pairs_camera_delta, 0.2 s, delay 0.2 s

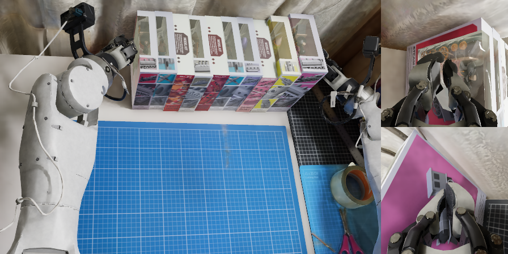R 293 -178 937, -58 -74 34, 50 1 87, 0. L -132 -180 843, 31 -53 79, 83 -26 -49, 0. Camera 849, 22 -38 -90

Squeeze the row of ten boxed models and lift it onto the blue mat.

R: position x=-10 y=+1 z=-1 rotation rx=-0.2 ry=-1.0 rz=-0.9 | L: position x=+12 y=+1 z=+1 rotation rx=+0.3 ry=+0.5 rz=+1.0
